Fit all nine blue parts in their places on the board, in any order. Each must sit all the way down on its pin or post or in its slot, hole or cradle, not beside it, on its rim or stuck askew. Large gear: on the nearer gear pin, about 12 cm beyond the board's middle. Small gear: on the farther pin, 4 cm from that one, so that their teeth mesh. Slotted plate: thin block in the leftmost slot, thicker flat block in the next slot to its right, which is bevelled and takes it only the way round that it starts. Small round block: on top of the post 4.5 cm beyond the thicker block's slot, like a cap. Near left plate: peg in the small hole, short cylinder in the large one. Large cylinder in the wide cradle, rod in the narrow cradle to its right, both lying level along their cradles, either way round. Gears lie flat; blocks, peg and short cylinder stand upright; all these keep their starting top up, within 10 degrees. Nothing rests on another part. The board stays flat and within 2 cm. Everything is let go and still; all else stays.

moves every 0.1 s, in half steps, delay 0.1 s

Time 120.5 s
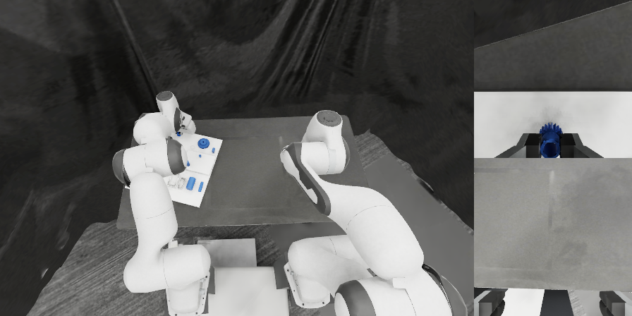C562 R564722363498600501600501506078e574639246 L421790442501600500597499474014e433677342

L500510500
L500514500
L498516500
L498518500
L500520500
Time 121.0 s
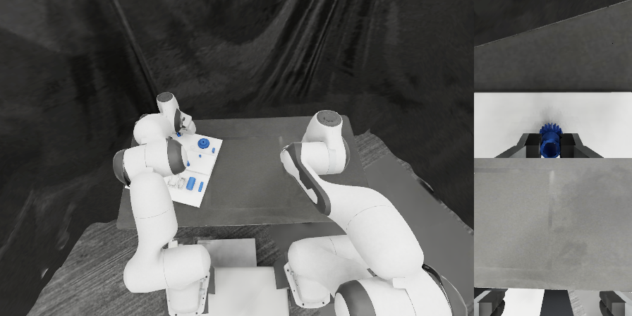C562 R564722363498600501600501506078e574639246 L421792442501600500597500474014e433678343

L500520500
L498520500
L498516500
L500512500
L500508500
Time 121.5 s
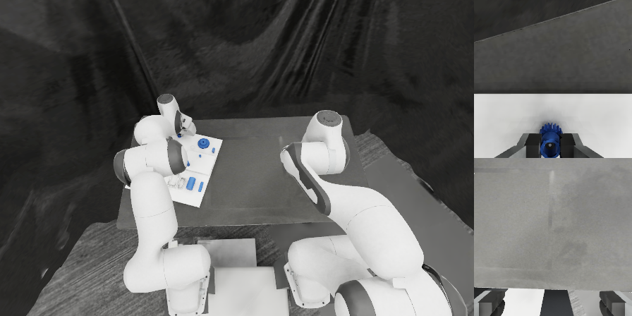C562 R564722363498600501600501506078e574639246 L421794442501600501597500474014e433679343

L500508500
L500506500
L500506500
L500506500
L500506500
L500506500
L500504500
L500504500
L500504500
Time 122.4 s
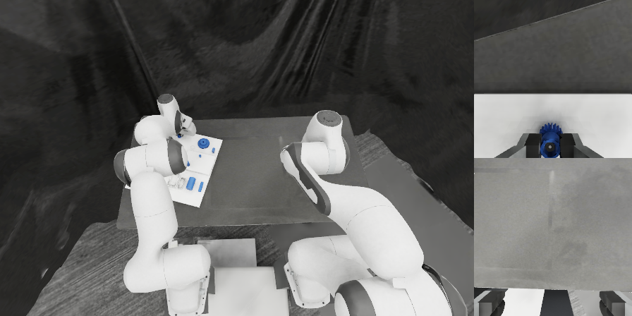C562 R564722363498600501600501506078e574639246 L421794442501600500597499474014e433679343

L500500500
L500496500
L500496500500500502521
L500496500500500502521
L500496500500500502520
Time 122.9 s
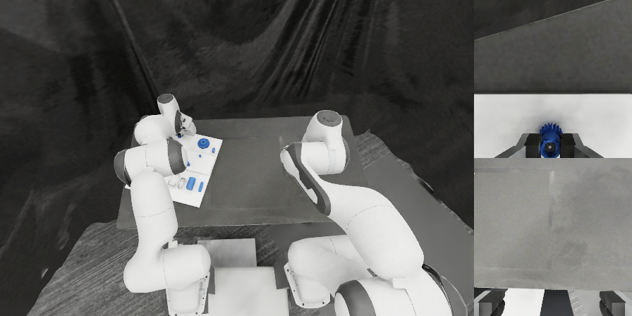C562 R564722363498600501600501506078e574639246 L421795442501600499597499474034e433680344

L498494502
L496488504
L496486504
L496486502
L498490500
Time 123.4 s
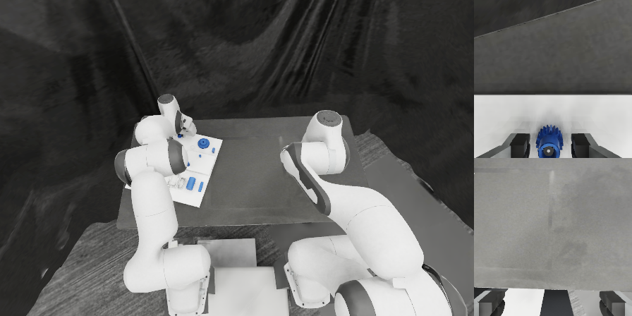C562 R564722363498600501600501506078e574639246 L421795443501600500597499474033e433680344

L500484492
L500478486
L504466484
L506458480
L526460470
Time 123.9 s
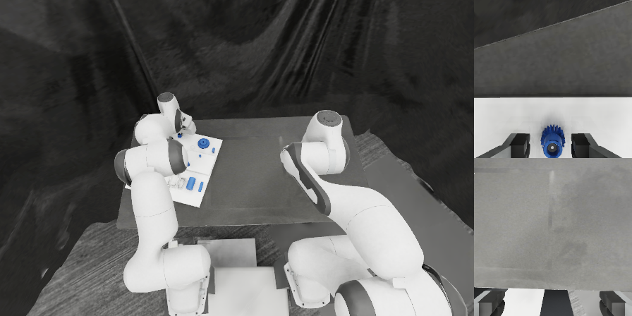C562 R564722363498600501600501506078e574639246 L421791444500600501596500474033e435677343

L548464460
L572476450498498500518
L588486443498498500518
L576492446498498500508
L576496446
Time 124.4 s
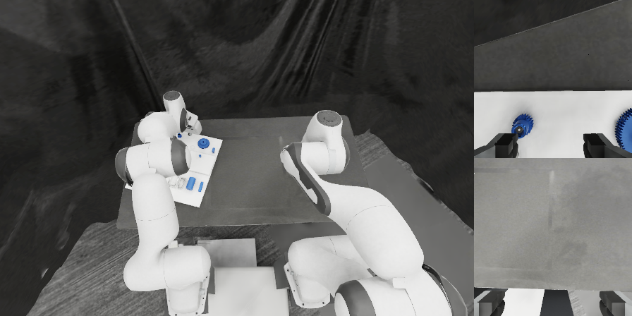C562 R564722363498600501600501506078e574639246 L434788438500600498596500473050e439672340

L572498448
L568498450
L554498458
L546496462
L538496466
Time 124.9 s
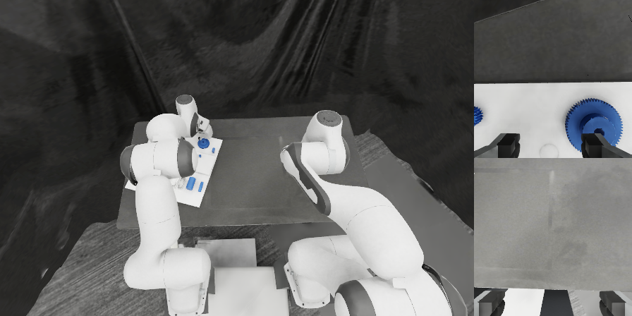C562 R564722363498600501600501506078e574639246 L444788433499600498596500473050e443668338

L534498468
L532498472
L530498474
L524498478
L522500478
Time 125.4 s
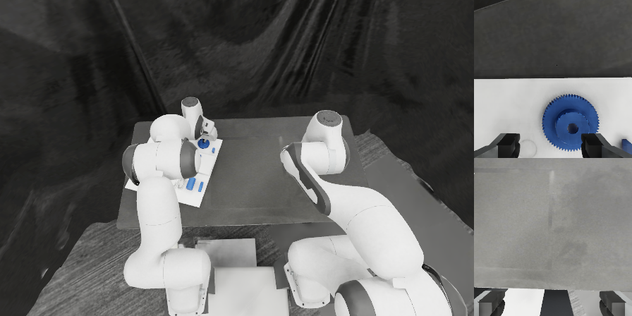C562 R564722363498600501600501506078e574639246 L449788431499600498596500473050e446667337

L520502478
L520502478
L520502480
L516500482
L512498484
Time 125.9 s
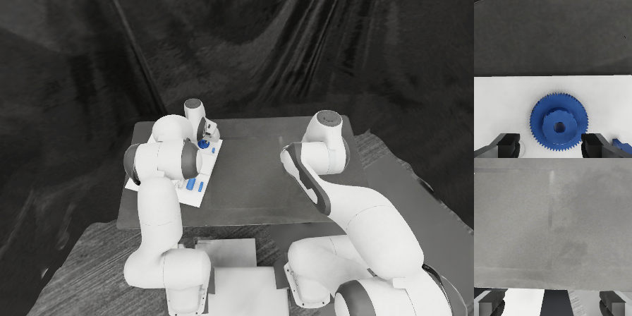C562 R564722363498600501600501506078e574639246 L452789429499600498596500473050e447666337

L508498486
L506496486
L506496486
L504496488
L502496490
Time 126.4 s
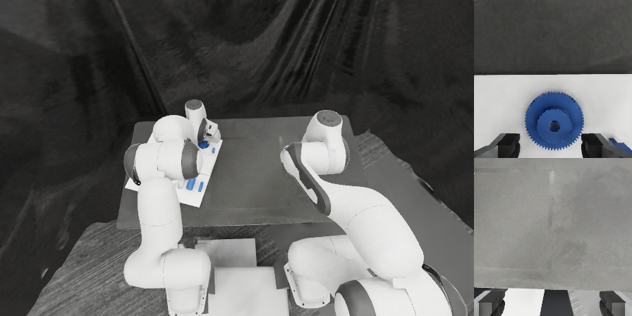C562 R564722363498600501600501506078e574639246 L453789428499600499596500474050e447666337

L500498496
hold
hold
hold
hold
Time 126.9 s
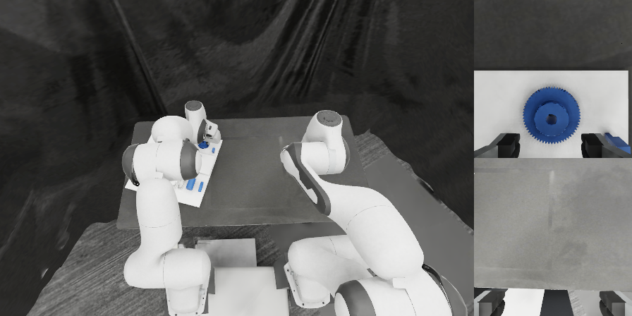C562 R564722363498600501600501506078e574639246 L453789427500600499597500474050e446665336

hold
hold
hold
hold
hold
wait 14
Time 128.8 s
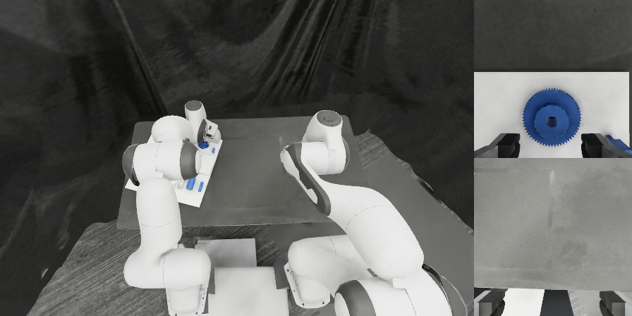C562 R564722363498600501600501506078e574639246 L453789428500600500597500474050e446666337

hold
L502506506
L504512510
L504514514
L506518512
L506520510
L504518508
L504514506
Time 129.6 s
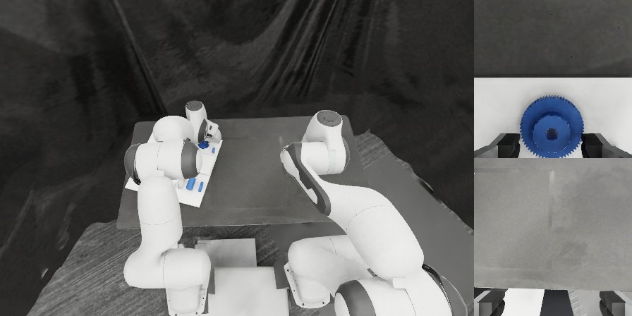C562 R564722363498600501600501506078e574639246 L454792430500600499597500474050e446668338

L502512504
L502510502
L502508502
L502506502
L502504502
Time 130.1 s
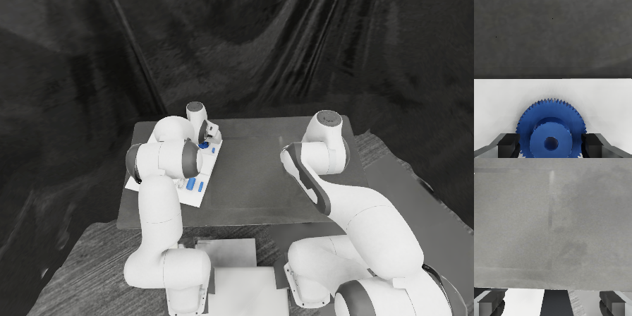C562 R564722363498600501600501506078e574639246 L454794430500600499597500474050e446669339

hold
hold
hold
hold
hold
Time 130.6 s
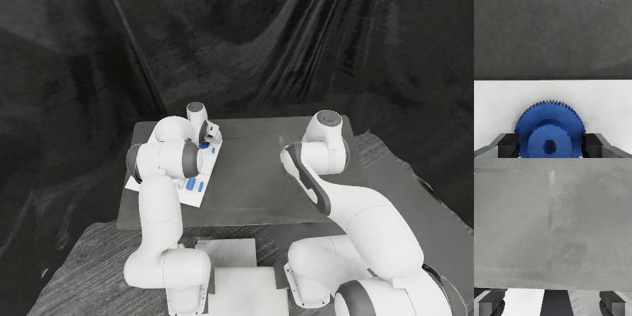C562 R564722363498600501600501506078e574639246 L454794430500600499596500474050e447669339

hold
hold
L498500500500498500460
L498500500500498500460
L500500500500500500466
L500500500500500500469
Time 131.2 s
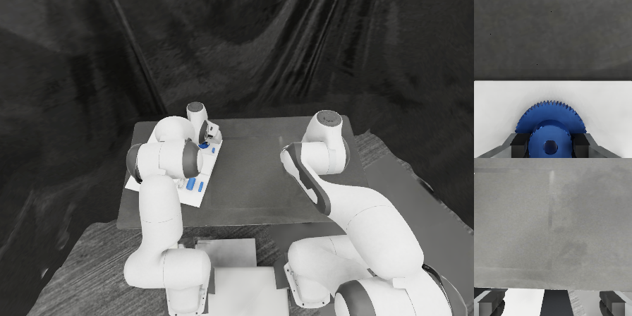C562 R564722363498600501600501506078e574639246 L454794430500600499597500474033e447669339

L500500500500500500469
L500500500500500500469
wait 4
L500492494
L500484490
L500476490
L500468490
L490454490
L482444490
L456446488
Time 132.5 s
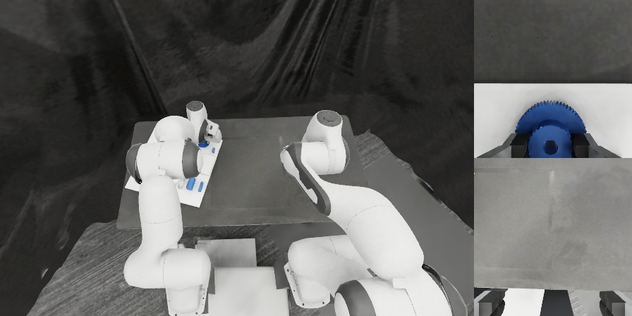C562 R564722363498600501600501506078e574639246 L453791432500600501597501474033e446668338

L434450486496498498490
L412464485
L402476485494498498490
L410484485494500498490
L416488489494500496490
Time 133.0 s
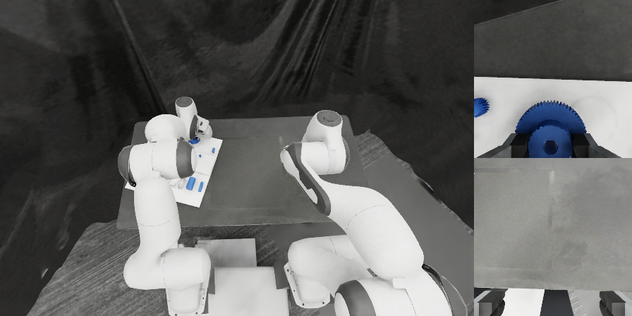C562 R564722363498600501600501506078e574639246 L438787433498600502598502478033e442666337

L422488496494502496490
L426488500494502496490
L448490500496502494490
L456496502496502494490
L464502502496502494490
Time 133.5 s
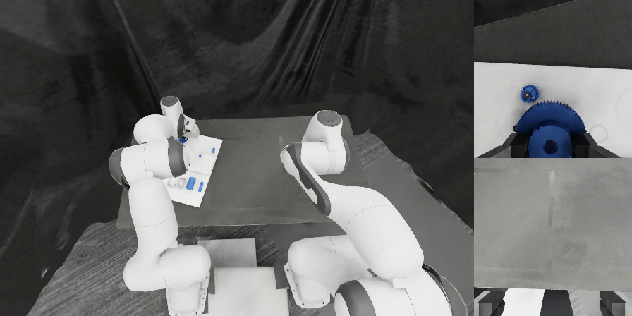C562 R564722363498600501600501506078e574639246 L424785433497600501598503480033e437666336

L468504502496502494490
L470504502496502494490
L474504500494502494490
L482500500494502494490
L486502500496504494490
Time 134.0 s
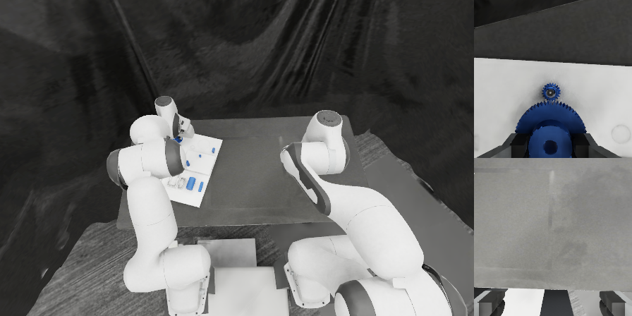C562 R564722363498600501600501506078e574639246 L418786433497600501598503481033e434668337

L488504500496504494490
L486508498496504492490
L484510498496502492490
L486508498496502492490
L492504500496502494490
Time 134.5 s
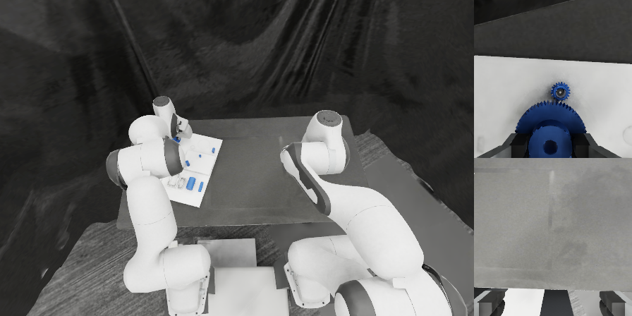C562 R564722363498600501600501506078e574639246 L416788433497600501598503481033e433669338

L498500500496504494490
L500496500496504494490
L502496498496504494490
L502496496496504494490
L502496496498502494490
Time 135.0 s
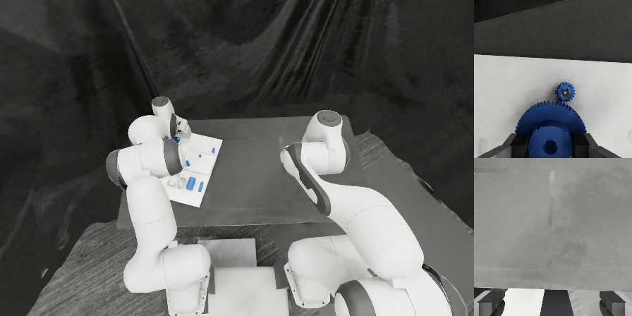C562 R564722363498600501600501506078e574639246 L416788434498600500598502480033e433670338

L500498498
hold
hold
hold
hold
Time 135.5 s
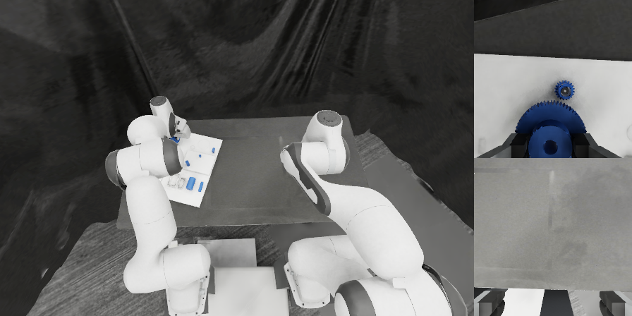C562 R564722363498600501600501506078e574639246 L415788434500600499598500479033e432670338

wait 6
L500500498
L500502498
hold
hold
hold
L500504498
L500504498
L500504498
L500504498
L500504500
hold
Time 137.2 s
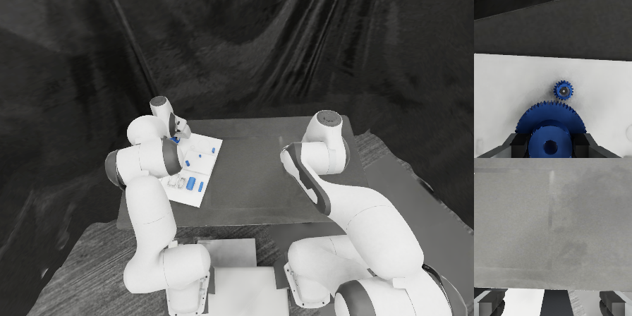C562 R564722363498600501600501506078e574639246 L416789433500600499598500479033e432670338

hold
L500502500
hold
L500502502
hold
L500502502
L500504502
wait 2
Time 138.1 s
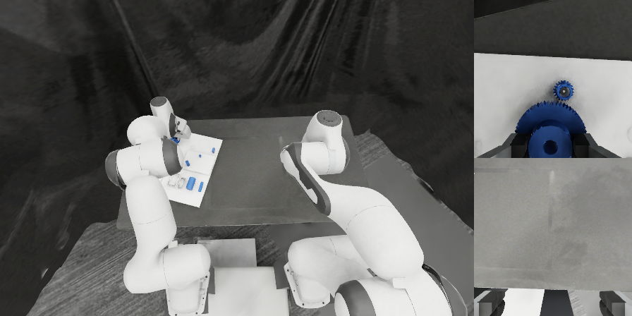C562 R564722363498600501600501506078e574639246 L416789433500600499598500479033e432670338

hold
L500500500
L500500500
L500502500
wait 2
L500502500
L500504500
L500504500
L500506500
L500508500
L500510500
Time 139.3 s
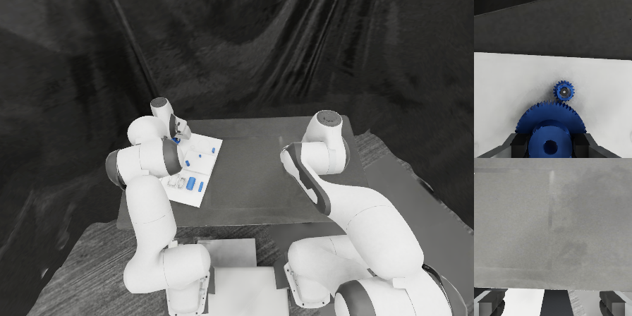C562 R564722363498600501600501506078e574639246 L416790433500600500598500479033e432671339

L500512500
L500514500
L500516500
L500518500
L500520500
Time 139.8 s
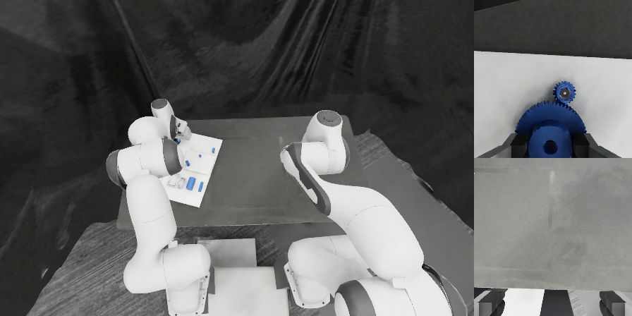C562 R564722363498600501600501506078e574639246 L416792433500600500598500480033e432672339

L500520500
L500516500
L500512500
L500508500
L500506500
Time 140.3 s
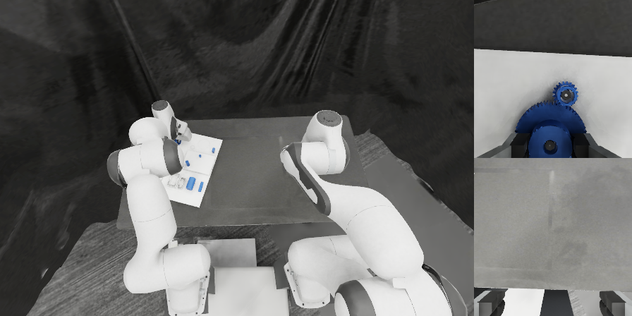C562 R564722363498600501600501506078e574639246 L416794433500600501598500480033e432673340

L500506500
L500506500
L500506500
L500506500
L500506500
L500506500
L500506500
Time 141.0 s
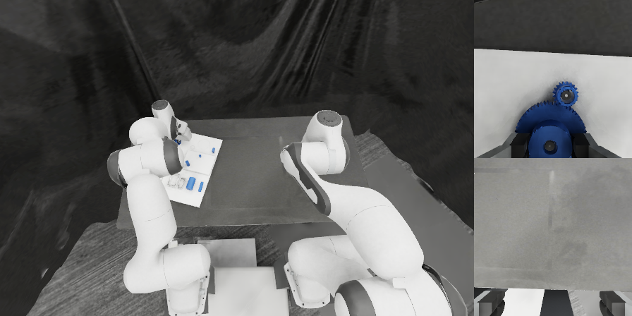C562 R564722363498600501600501506078e574639246 L416794433500600500598500480033e432673340

L500506500
L500502500
L500498500
L500498500498500502520
L500498500498500502520
L500498500500500502519
L498494500
L496488504
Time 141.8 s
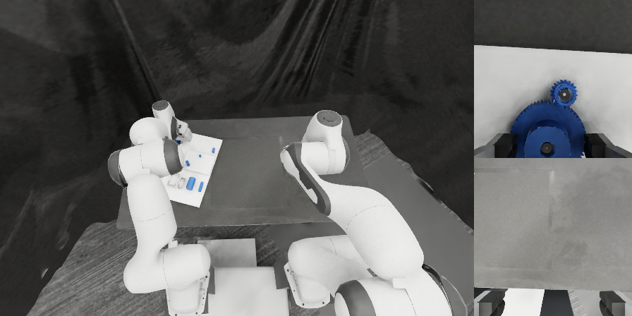C562 R564722363498600501600501506078e574639246 L416795433500600499598499480049e432674340

L496490502
L496490502
L498492500
L498492500
L500486494
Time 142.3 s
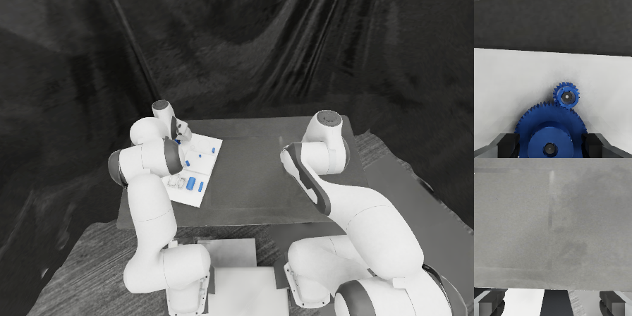C562 R564722363498600501600501506078e574639246 L416795434500600499598500480050e432673340

L502480488
L502468486
L504460484
L522458476
L540458468
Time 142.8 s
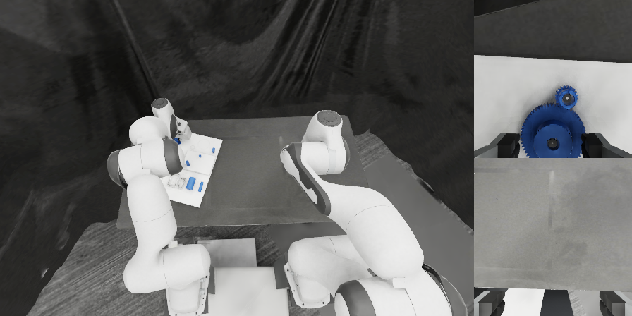C562 R564722363498600501600501506078e574639246 L416790435499600501598501480050e433671339

L568468460496502498500
L586478453496504498500
L570486456
L572492454496502498481
L574494456498502498481
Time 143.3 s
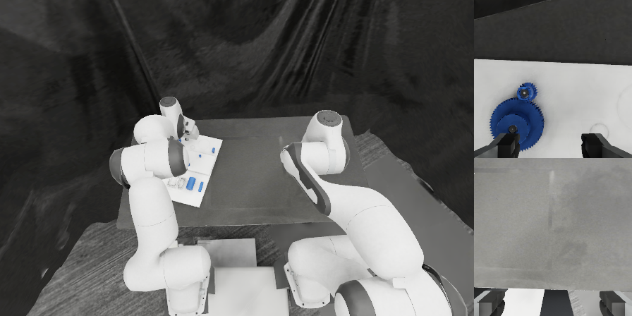C562 R564722363498600501600501506078e574639246 L429787430499600499598501478030e438666336

L574496456500502498494
L584494457502504498509
L590494457
L588494455
L590492455
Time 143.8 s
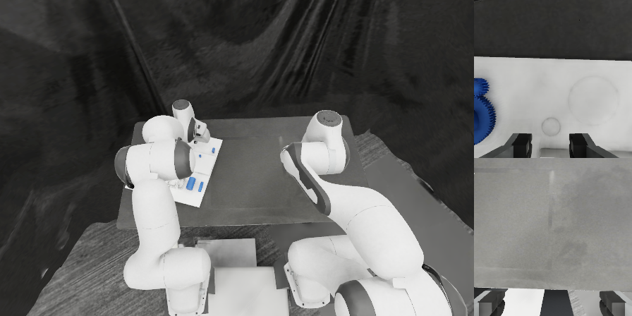C562 R564722363498600501600501506078e574639246 L444787426499600499597500477030e443663335

L588492455502502498500
L580492459
L568494460502504498500
L554496466
L544496468
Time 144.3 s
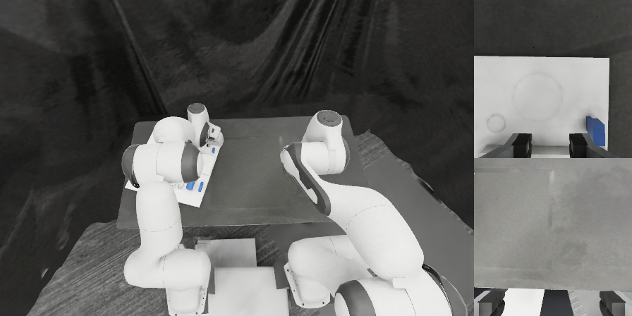C562 R564722363498600501600501506078e574639246 L459787421500600499597500475030e449660333

L536496472
L528496476
L522498478
L520498480
L520500480
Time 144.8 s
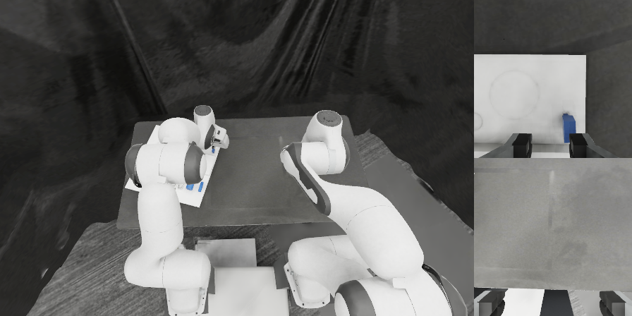C562 R564722363498600501600501506078e574639246 L464787419500600499597500475030e451660332

L520500480
L522502480
L518500482
L512500484
L508498486
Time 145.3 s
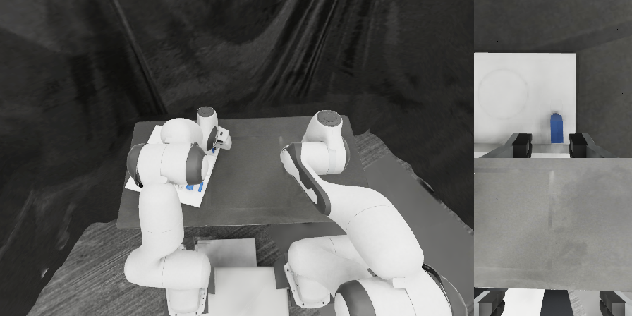C562 R564722363498600501600501506078e574639246 L467788418500600499597500475030e452660332

L504498486
L504498486
L504498486
L502498488
L500496492
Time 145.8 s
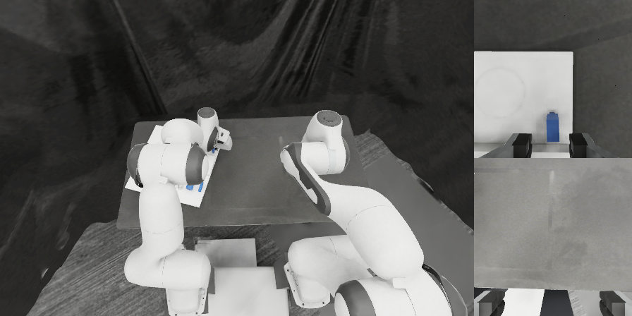C562 R564722363498600501600501506078e574639246 L467788417500600500597500475030e452659331

L498496496
L498496498
L498500500
hold
hold
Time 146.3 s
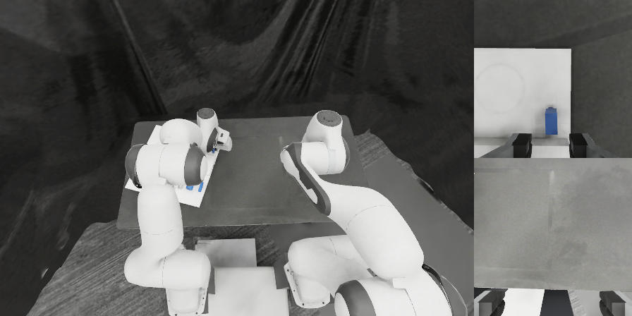C562 R564722363498600501600501506078e574639246 L467787416500600500597500475030e452659331

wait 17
L502508508500498500500
L502516514500494500500
L502518514500494500500
L502522512500494500500
L502522510
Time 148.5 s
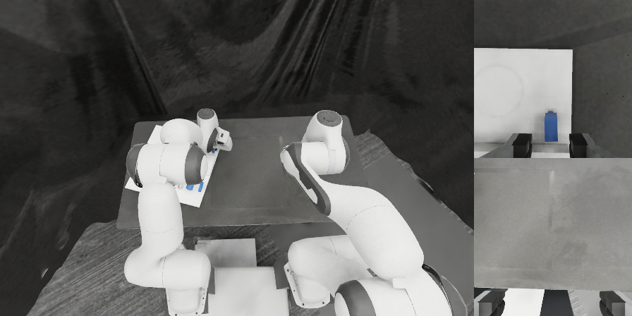C562 R564722363498600501600501506078e574639246 L467790417501600500597499476030e452660332

L502522508500494502500
L502514506
L500514506
L500512506
L498512504
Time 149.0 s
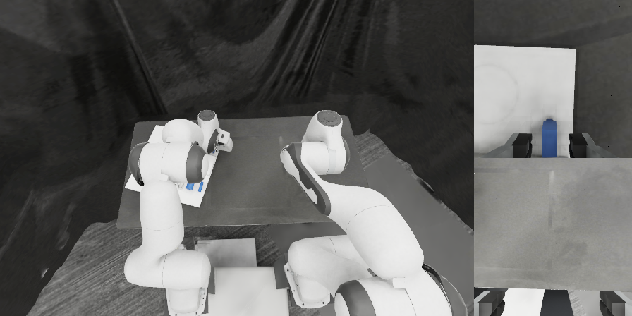C562 R564722363498600501600501506078e574639246 L468792418501600499598499478030e452662334

L498510504
L498508504
L498506504
L500502504
L500502504
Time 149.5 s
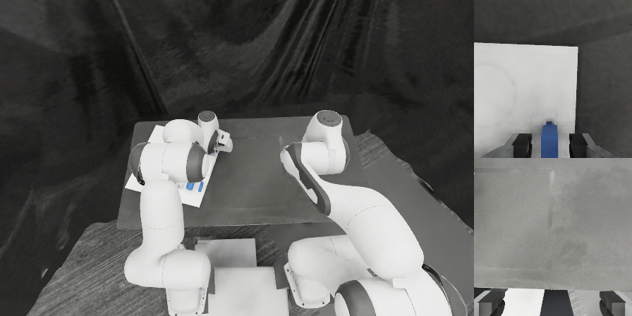C562 R564722363498600501600501506078e574639246 L468794418501600499598499478030e452663335

L500500504
L498500504
hold
hold
hold
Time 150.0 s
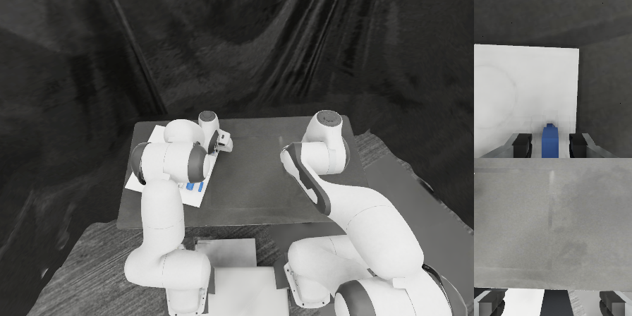C562 R564722363498600501600501506078e574639246 L468794418500600500598500479030e453663335

hold
hold
hold
L500500500500500500470
L500500500500500500470
L500500500500500500487
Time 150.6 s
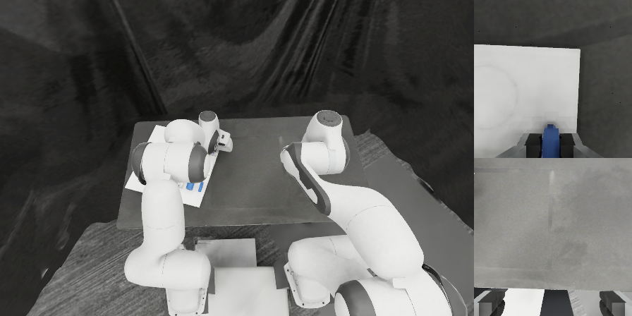C562 R564722363498600501600501506078e574639246 L468794418500600500598500479011e453663335

L500500500500500498490
L500500500500500498490
L500500500500500498490
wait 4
L500492494
L500484490
L502476488
L502468488
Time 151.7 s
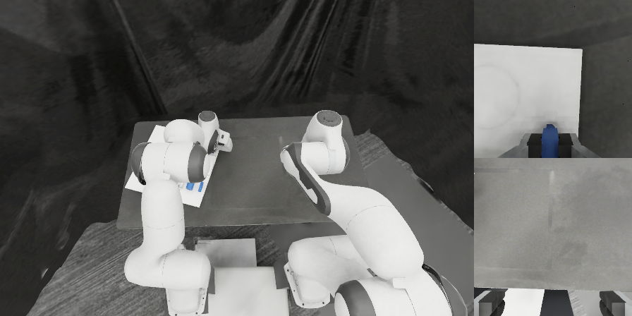C562 R564722363498600501600501506078e574639246 L467794419500600500598500479011e453663334

L498454488
L492442486
L470436478
L448436472496502500490
L426450464494504500490
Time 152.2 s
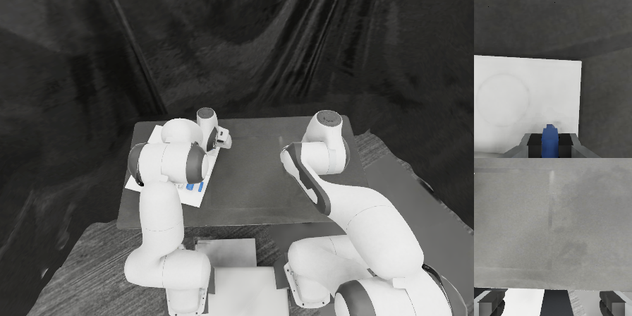C562 R564722363498600501600501506078e574639246 L463787420500600502598501480011e450660332

L410464459494506500490
L420476459494506500490
L420484459494506500490
L420486461496504498490
L418488463496504498490
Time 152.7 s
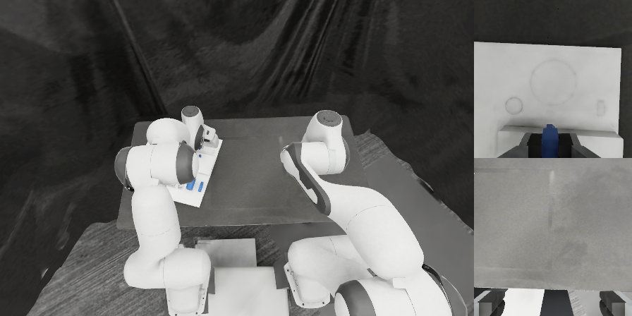C562 R564722363498600501600501506078e574639246 L448785418499600501598501479011e444657329

L412486465
L410486465498506498490
L410486467
L412488467
L412488467
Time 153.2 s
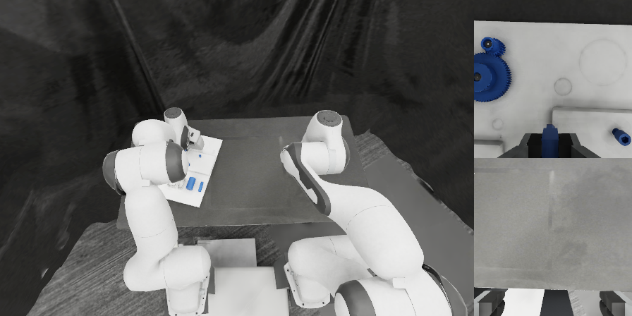C562 R564722363498600501600501506078e574639246 L428785415499600500597501477011e437657328

L414488467
L414490469
L416490471500506498490
L422490474
L434498478
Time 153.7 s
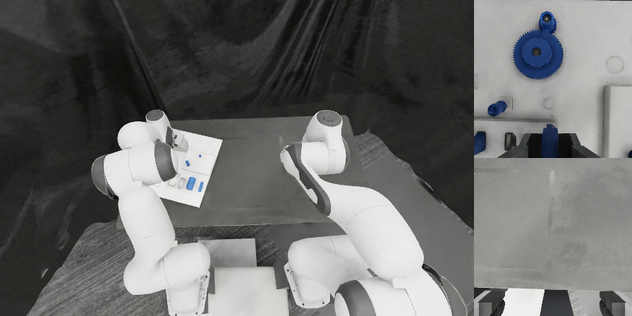C562 R564722363498600501600501506078e574639246 L410785412499600500597501476011e431657327

L448502482
L462508488
L472510492
L480512496
L486514498
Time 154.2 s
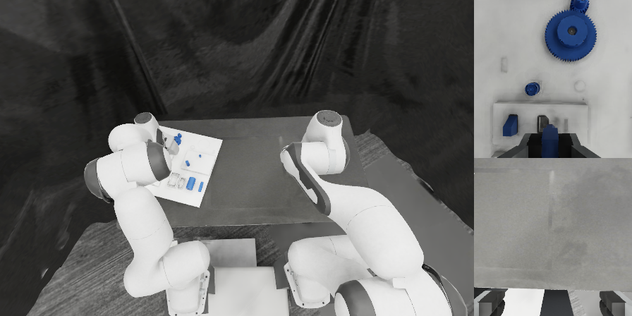C562 R564722363498600501600501506078e574639246 L403786409499600500597501476011e427657326

L490516500
L492518500
L492520500
L492520500
L492516502
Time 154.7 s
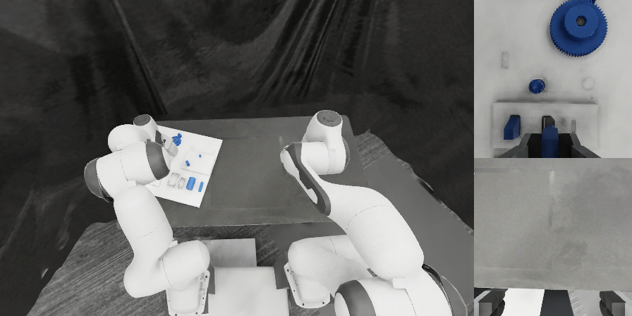C562 R564722363498600501600501506078e574639246 L402790409499600500597500476011e426659328

L494510502
L496504502
hold
hold
hold
